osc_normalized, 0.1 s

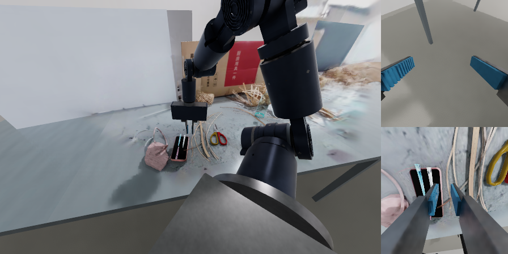R 411 -451 78, 0 0 -100, -87 -50 0, 20. L 583 422 -271, 75 1 -67, 1 -100 0, 92. Base. Head -55 38. Camera 113 -63 486, 48 -63 -61, -81 -59 -2

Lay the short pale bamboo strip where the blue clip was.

[-0.124, -0.117, 0.027, 0.002, 0.005, -0.056, 0.57, 0.000, 0.000, 0.000, 0.000, 0.000, 0.000, -0.99, 0.000, 0.000, 0.000, 0.000, 0.000]
